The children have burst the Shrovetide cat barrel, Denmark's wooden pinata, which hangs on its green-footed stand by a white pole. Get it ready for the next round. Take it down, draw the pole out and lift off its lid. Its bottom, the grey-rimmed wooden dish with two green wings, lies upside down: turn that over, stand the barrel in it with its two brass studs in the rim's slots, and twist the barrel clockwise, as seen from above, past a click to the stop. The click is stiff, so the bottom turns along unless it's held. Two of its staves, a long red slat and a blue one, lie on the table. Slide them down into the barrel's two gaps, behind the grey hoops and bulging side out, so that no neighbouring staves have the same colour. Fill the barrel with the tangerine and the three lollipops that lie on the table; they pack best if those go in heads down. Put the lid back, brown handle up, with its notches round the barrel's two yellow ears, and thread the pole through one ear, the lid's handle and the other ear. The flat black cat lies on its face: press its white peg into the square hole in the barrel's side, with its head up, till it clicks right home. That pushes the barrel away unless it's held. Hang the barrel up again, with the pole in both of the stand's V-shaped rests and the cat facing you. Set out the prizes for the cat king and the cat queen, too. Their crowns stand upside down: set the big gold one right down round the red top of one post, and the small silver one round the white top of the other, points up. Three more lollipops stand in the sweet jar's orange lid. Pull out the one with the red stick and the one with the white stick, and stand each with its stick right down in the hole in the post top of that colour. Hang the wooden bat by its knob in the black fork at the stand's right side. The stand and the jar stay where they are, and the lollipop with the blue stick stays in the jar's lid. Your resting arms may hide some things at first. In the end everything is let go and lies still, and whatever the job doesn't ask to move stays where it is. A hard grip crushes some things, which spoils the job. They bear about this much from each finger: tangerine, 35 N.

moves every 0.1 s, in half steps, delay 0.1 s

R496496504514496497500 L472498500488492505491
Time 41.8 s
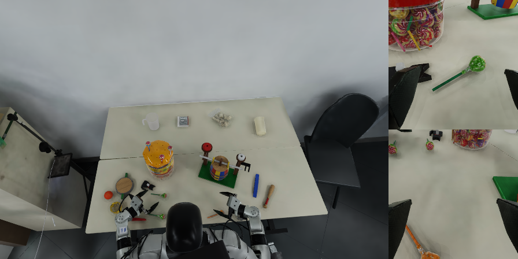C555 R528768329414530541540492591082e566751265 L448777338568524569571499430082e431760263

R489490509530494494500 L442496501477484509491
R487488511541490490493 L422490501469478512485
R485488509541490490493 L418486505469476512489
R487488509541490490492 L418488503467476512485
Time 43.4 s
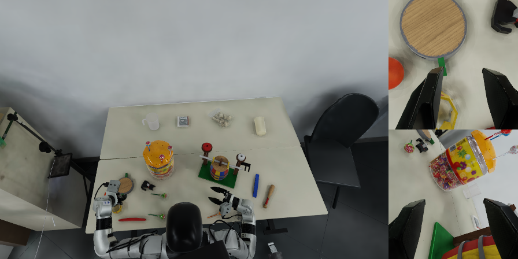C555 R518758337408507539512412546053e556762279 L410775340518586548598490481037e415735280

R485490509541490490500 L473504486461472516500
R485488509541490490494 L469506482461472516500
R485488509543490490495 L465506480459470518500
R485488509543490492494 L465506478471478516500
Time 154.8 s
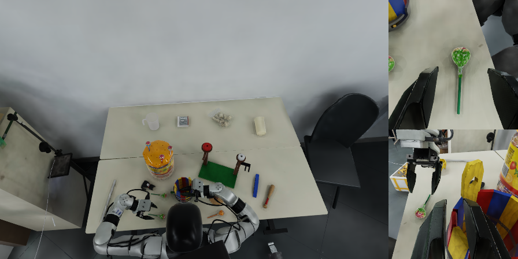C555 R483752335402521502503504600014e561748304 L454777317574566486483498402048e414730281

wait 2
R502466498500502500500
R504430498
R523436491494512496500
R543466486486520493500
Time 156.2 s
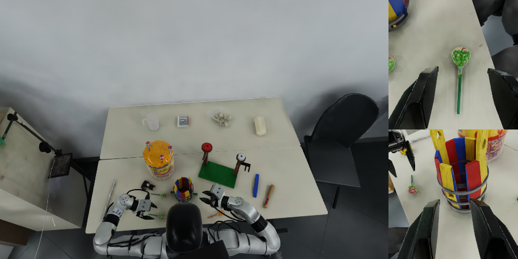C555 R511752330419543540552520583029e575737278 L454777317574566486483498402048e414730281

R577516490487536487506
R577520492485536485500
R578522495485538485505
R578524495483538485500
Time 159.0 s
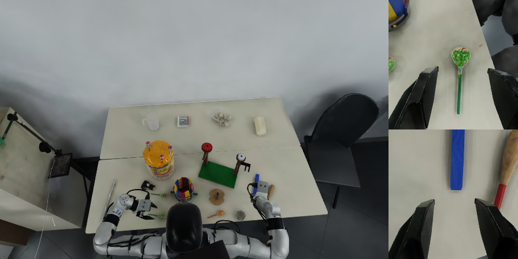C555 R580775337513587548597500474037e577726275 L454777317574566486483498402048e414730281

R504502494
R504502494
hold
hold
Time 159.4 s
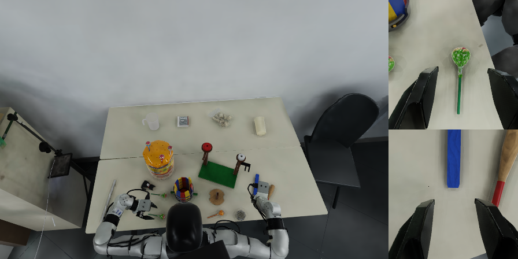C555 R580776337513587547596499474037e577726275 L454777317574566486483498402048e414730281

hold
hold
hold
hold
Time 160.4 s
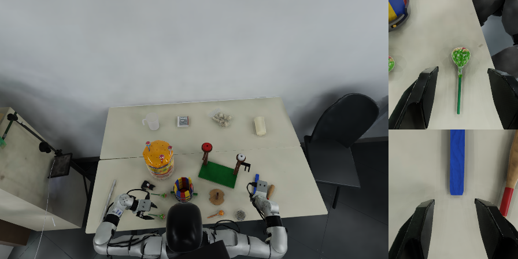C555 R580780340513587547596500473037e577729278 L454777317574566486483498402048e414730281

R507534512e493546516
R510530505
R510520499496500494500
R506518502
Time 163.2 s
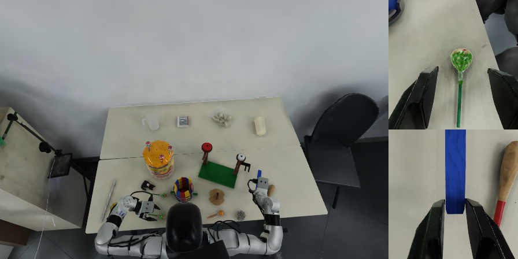C555 R582776343517585550596497472017e576736281 L457783316573567486483498402048e415733281

R494478504510498499490 L512514497
R494480502510498499490 L512512497
R494480502510498499490 L512512499
R494484504508500498490 L512510499
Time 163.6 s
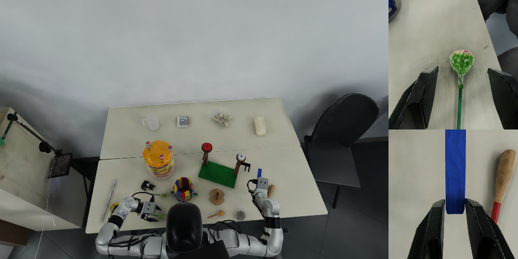C555 R581773344518582555596496474017e576736279 L458784315573567486483498402048e415735281

R496490504 L510506499
R496496502 L506504498
L506502498
L506502498
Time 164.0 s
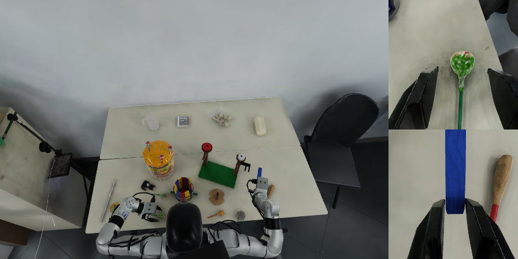C555 R581772344519580556596496473017e575737278 L458785315573567486483498402048e415735281

L506502498
L504502498
hold
hold
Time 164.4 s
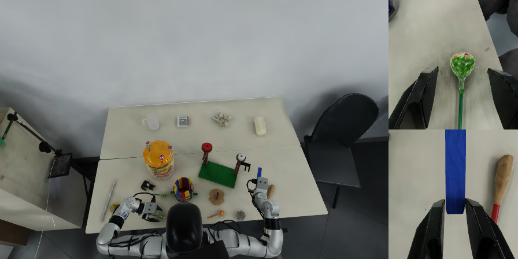C555 R581772344519580557596497473017e575737277 L459785315573566485482498402048e415736281

hold
R496476502515496491490 L510508499
R490452501527492484490 L518516497
R490434503537490476490 L514514497
R492424508542492472490 L504508498
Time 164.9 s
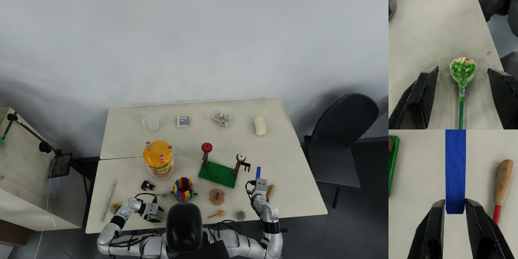C555 R578766344520572566597495476017e574739274 L461787315574566485482498402048e416737281

R492424508542492472490
R490424507542492470490
R492428506540492470490
R490430503540492470490
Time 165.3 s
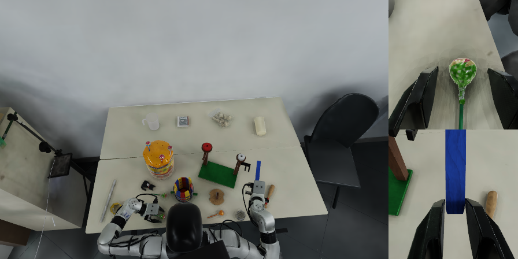C555 R576754345525550583597486479017e572743268 L461787315573566485482498402048e416738281

R490434503538490470490
R488440501534490472490
R494458502523494479490
R492468502521494481490
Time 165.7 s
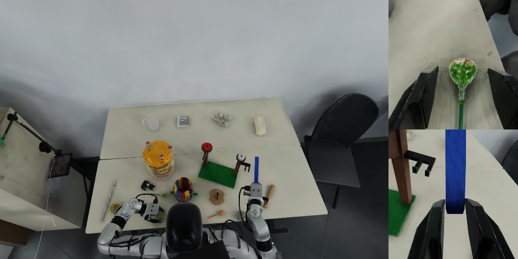C555 R573744345525529592596477481017e569747264 L461787315574566485482498402048e416738281

R492474502519494481490
R490476501517492481490e490498473
R492482502513494485490e497490478
R490486501511494487490
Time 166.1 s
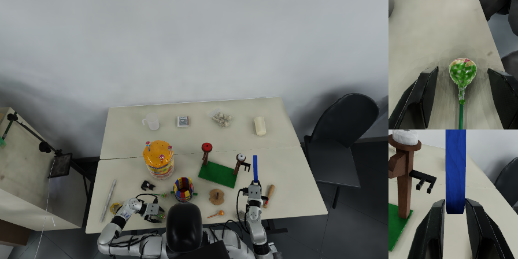C555 R572740345523516596594471482017e567748261 L461787315574566485482498402048e416738281

R488486501513494487490
R488488499511494487490
R488488499511492485490
R488490501511492485490e497488482
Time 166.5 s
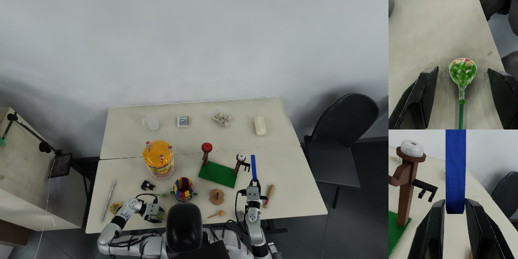C555 R569737345520507598593466483017e566747258 L461787315573566485482498402048e416738281

R494494500507496490490e501488486
R498500502
hold
R502506500
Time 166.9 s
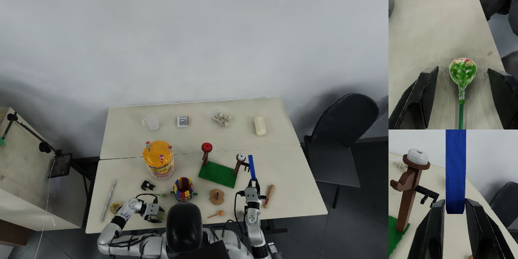C555 R568736345518503598592463484017e565746257 L461787315573566485482498402048e416738281

R502506500
R504504500
R502504500
hold
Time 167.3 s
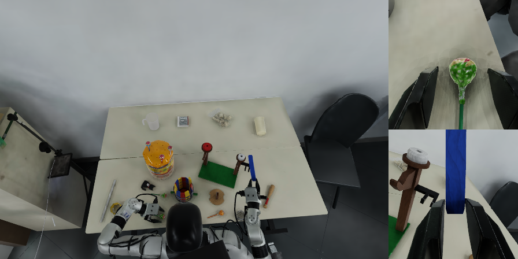C555 R569736345519504598591463484017e565746257 L461787315573566485482498402048e416738281

hold
hold
hold
R490490499509492488490
R478482499517486477490
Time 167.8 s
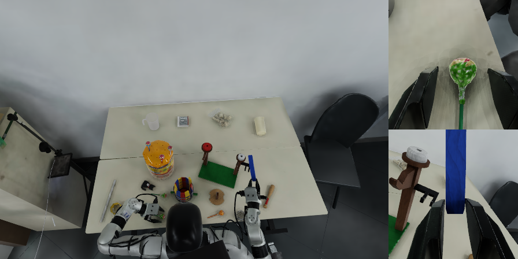C555 R568736345518502598591461484017e565747256 L461787315573566485482498402048e416738281

R470478498524482467490
R466476498526480465490
R464478498526478465490
R462478498526478465490e498500496
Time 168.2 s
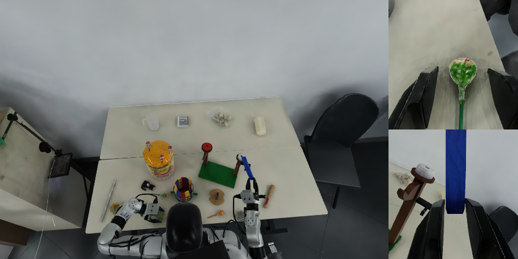C555 R564731345506484599583447486017e562748254 L461787315573566485482498402048e416738281

R462480498526478465490e502498502
R460480498524478467490
R464480496526478467490
R462480498524478467490
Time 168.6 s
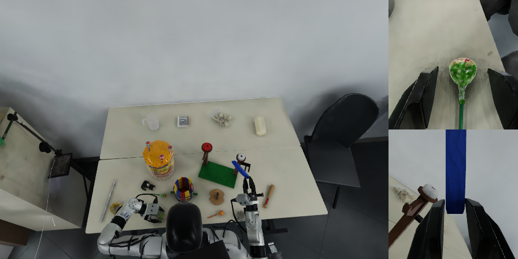C555 R558728345490470595572432486017e562749255 L461787315573566485482498402048e416738281

R464480496524478467490
R464482496524480467490
R464482496524480467490
R464482496524480467490
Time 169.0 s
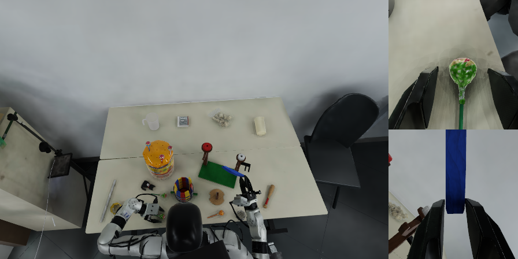C555 R552724345471460587559421483017e564750259 L461787315573566485482498402048e416738281

R466482494524478467490
R470480494526480469490
R472478494526480469490
R472478494526482469490
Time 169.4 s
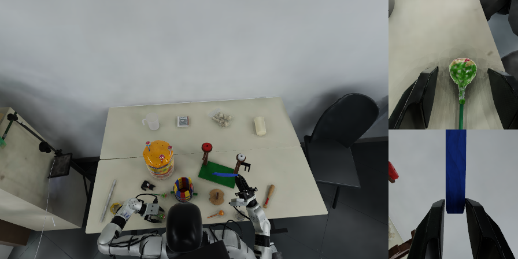C555 R545721344451456575544413477017e567750266 L461787315573566485482498402048e416738281

R472480494524482469490
R472480494526482469490
R472478494526480469490
R472478494526480469490
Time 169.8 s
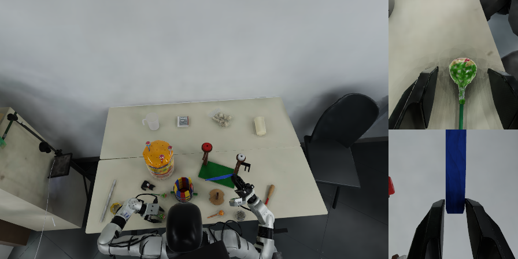C555 R539718344434457561528410468017e570748274 L461787315573566485482498402048e416738281

R474478494524480469490
R474478494524482471490
R486484495515488483490
R486488495515490485490
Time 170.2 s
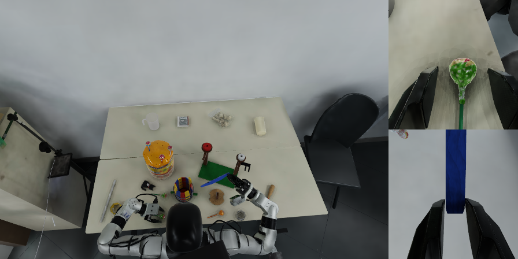C555 R534716343420464547516410458017e572745282 L461787315573566485482498402048e416738281

R484486497515490485490
R482482497517488483490
R490488497511492491490
R492490498509494490490
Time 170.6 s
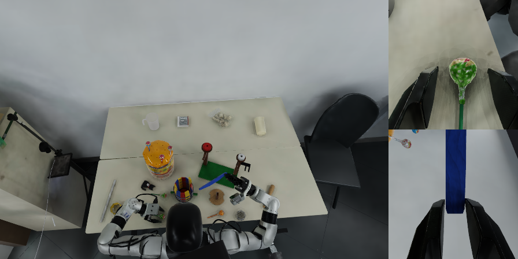C555 R531715342414469540509413452017e572743287 L461787315573566485482498402048e416738281

R490488497511494491490
R486486497513494487490
R486488497513494487490
R488490497509494490490
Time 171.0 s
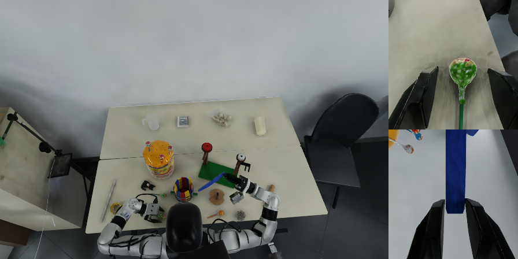C555 R529714342410475535503415447017e572742290 L461787315573566485482498402048e416738281

R494490498506496496490
R500490498
R500488498
R502488498
